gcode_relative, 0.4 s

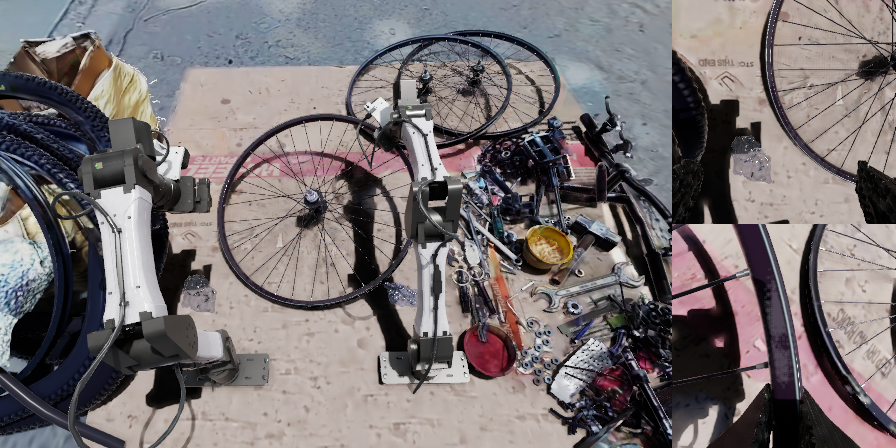R 605 -174 160, 58 18 -79, 60 -75 27, 15. L 271 278 306, 44 -1 -90, 3 -100 3, 94. Camera -182 -39 919, 54 1 -84, -1 -100 -2

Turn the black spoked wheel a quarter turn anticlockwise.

T1 G91 G1 X0.0 Y-0.4 Z0.1 A0.0 B0.0 C0.0 S0.0
